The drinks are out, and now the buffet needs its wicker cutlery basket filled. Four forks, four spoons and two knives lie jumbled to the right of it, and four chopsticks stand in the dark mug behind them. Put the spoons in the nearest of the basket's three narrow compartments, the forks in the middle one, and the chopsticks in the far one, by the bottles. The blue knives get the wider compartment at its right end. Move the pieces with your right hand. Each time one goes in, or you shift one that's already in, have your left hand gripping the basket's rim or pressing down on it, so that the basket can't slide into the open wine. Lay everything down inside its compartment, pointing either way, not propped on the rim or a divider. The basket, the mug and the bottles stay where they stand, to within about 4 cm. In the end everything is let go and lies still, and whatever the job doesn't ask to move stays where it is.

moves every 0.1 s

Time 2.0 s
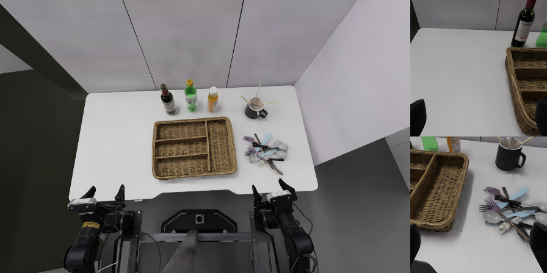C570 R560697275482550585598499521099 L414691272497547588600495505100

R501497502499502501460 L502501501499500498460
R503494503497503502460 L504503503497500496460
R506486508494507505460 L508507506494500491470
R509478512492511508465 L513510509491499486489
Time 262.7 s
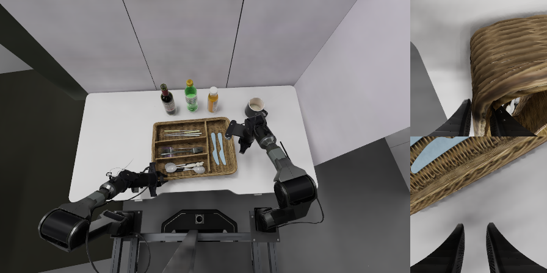C570 R547721324499600504540497592019 L457739286551585516491487599017

R516497496499503499500
R515497496499503499500
R515497496498503499500
R514497496498503499500
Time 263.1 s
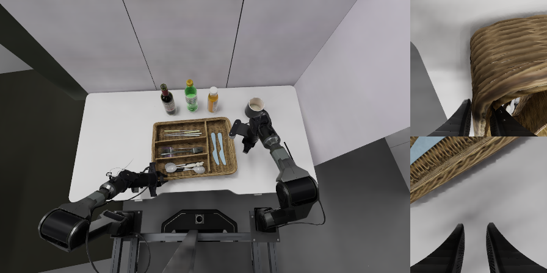C570 R551721324499600504543497590019 L457739286551585516491487599017

R513497496498502499500
R512497497499502499500
R512497497
R512497496499502499500
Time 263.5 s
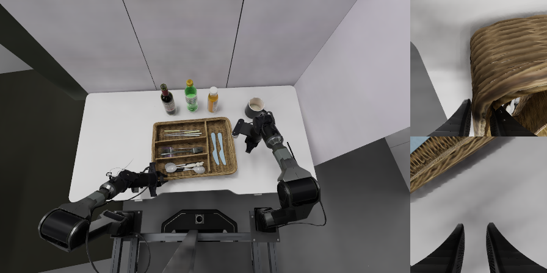C570 R554721324499600503545497589019 L457739286551585516491487599017

R509497496
R506498496
R504498496
R504498496
R504498496
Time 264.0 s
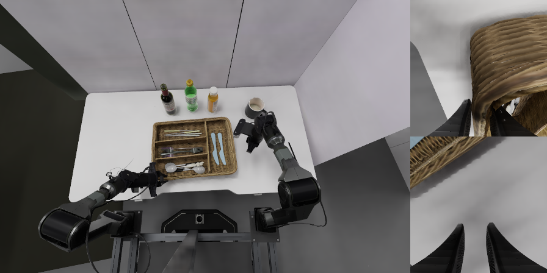C570 R555721324499600503546497589019 L457739286551585516491487599017

R504498496
R503498497
R502499498
hold
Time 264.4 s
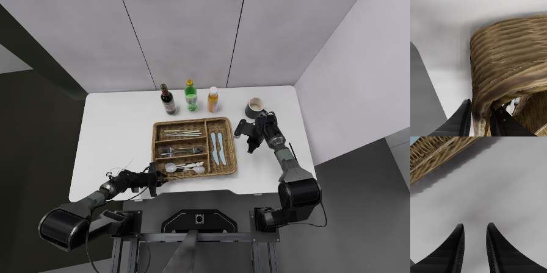C570 R556720323500600503546498589019 L457739286551585516491487599017

hold
hold
hold
L500500500500500500539
L500500500500500500539
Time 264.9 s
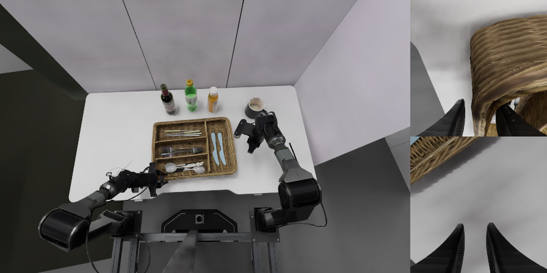C570 R556720323500600503546498589019 L457739286551585516491487599038

L500500500500500500527
L500500500500500500508
hold
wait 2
L498497499
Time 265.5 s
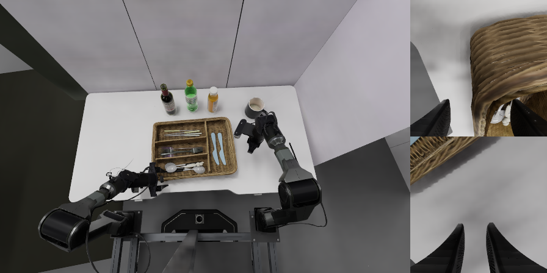C570 R556720323500600503546498589019 L457739286551585516491487599055

L496494499
L491485497
L487479496
L484471496
